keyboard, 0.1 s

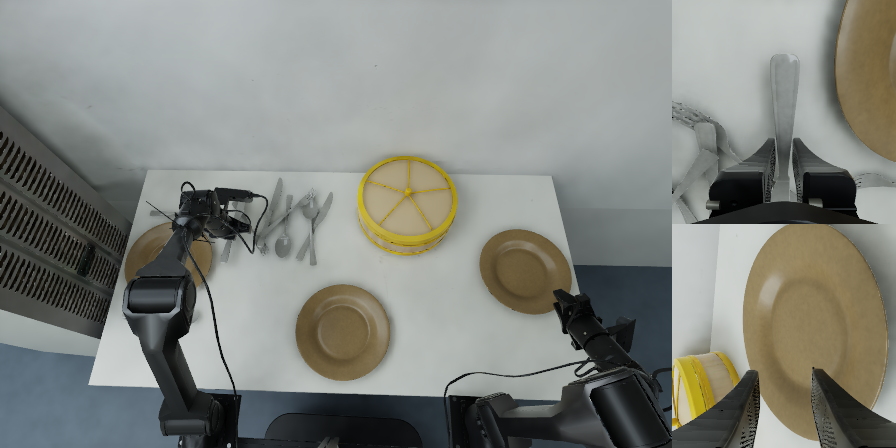R 490 888 229, -9 57 82, 22 81 -54, 28. L -298 948 425, 1 99 11, -99 0 12, 14. Camera 990, -2 90 43, 100 2 0

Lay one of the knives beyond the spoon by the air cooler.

L> d3 f1 s10 e4 x14
